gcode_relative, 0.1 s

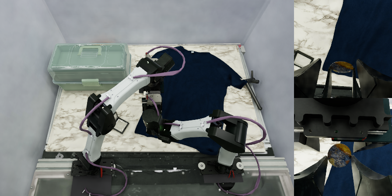R 292 21 159, 100 1 -8, 1 -100 1, 42. L 324 25 163, 40 5 -92, 2 -100 -5, 60. Camera -155 38 961, 49 0 -87, -1 -100 -1

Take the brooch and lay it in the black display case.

T1 G91 G1 X0.0 Y0.0 Z0.0 A0.0 B0.0 C0.0 S35.8
T2 G91 G1 X-0.1 Y-0.1 Z-0.7 A0.0 B0.0 C0.0 S59.6
